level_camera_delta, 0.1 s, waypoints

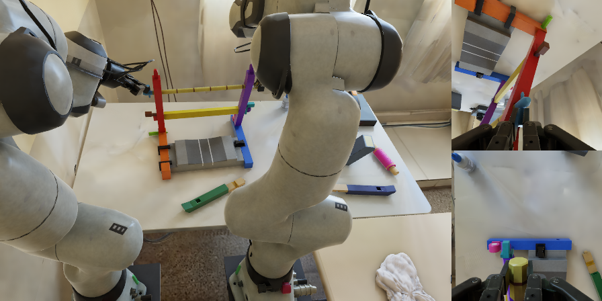R 163 655 899, -1 100 1, 20 1 -98, 23. L -212 630 817, 53 69 48, -66 -1 75, 10. Camera 922, 5 74 67, 100 -7 0

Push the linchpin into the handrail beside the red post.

R500500500500501500482 L500500500499500501493
